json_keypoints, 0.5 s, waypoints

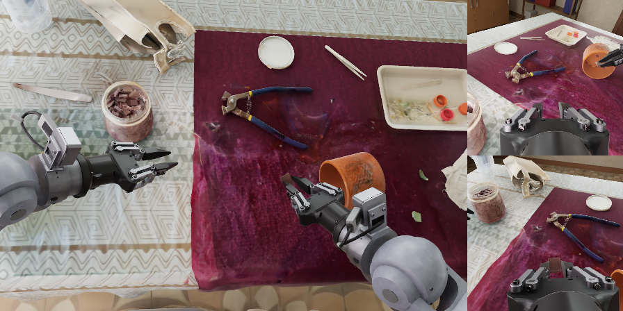R 393 -234 130, 66 31 -68, 42 -91 -1, 20. L 435 -6 134, 33 -79 -52, -85 -49 20, 27. Camera 161 -6 886, 35 -15 -93, -4 -99 14
{"right": {"points": [313.5, -271.9, 211.9, 384.7, -216.2, 130.5, 401.5, -252.7, 130.1]}, "left": {"points": [395.1, 88.0, 196.5, 415.2, -17.8, 138.6, 455.0, 5.2, 129.3]}}

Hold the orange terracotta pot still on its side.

{"right": {"points": [324.7, -362.1, 237.8, 403.1, -329.0, 151.5, 409.6, -362.6, 151.3]}, "left": {"points": [428.6, -45.9, 168.4, 424.8, -152.0, 107.9, 466.7, -136.6, 95.9]}}
